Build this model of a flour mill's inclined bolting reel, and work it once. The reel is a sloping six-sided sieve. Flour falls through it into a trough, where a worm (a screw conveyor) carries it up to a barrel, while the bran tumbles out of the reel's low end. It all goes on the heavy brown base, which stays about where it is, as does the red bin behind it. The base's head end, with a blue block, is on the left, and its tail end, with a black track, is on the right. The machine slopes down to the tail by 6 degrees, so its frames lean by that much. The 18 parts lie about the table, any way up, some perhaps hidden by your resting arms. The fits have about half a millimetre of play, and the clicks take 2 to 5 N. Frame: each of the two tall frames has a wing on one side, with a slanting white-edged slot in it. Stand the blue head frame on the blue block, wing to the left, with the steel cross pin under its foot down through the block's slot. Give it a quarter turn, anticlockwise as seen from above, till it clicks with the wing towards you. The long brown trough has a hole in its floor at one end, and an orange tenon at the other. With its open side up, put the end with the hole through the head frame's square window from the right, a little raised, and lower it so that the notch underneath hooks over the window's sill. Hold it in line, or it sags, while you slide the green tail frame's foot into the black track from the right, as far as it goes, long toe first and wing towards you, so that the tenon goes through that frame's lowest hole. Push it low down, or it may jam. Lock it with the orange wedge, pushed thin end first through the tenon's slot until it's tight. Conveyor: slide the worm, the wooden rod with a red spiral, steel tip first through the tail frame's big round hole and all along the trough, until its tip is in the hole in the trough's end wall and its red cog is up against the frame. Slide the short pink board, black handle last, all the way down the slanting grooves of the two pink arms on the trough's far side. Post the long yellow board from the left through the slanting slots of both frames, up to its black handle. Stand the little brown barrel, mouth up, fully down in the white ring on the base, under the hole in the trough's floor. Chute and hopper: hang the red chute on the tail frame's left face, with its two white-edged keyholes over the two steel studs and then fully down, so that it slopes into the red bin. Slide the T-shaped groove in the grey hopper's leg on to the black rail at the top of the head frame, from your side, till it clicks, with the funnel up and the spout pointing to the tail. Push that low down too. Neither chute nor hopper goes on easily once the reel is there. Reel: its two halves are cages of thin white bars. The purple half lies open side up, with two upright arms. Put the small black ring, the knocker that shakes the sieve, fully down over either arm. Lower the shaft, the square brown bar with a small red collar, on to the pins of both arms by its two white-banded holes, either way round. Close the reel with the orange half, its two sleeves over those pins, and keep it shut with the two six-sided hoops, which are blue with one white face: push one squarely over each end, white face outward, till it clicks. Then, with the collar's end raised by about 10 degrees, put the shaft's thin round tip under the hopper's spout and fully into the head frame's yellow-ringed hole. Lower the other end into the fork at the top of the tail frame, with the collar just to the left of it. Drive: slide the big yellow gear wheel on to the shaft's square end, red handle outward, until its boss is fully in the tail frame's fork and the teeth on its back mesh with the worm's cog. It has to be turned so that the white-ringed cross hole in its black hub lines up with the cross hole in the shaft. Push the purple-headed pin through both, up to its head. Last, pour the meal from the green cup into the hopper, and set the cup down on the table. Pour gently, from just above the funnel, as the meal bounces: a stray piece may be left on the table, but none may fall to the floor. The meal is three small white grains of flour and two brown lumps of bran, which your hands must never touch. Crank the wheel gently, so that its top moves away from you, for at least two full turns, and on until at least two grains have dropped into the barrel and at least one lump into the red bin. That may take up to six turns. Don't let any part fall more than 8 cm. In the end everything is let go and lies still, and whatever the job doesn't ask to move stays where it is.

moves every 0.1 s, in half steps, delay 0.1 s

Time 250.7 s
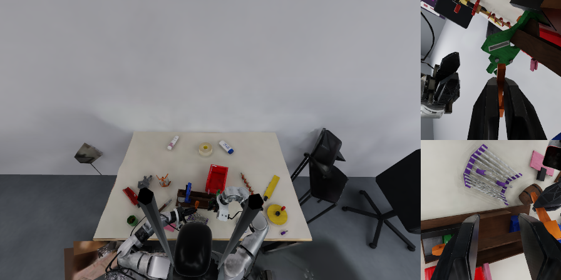C549 R501728327450585485414449501032e550690302 L485735329591524534459547578005e413717279

L535522472504520502495
L529516476504518502495
L529512476504516500495
L533510476504518498495e507496520
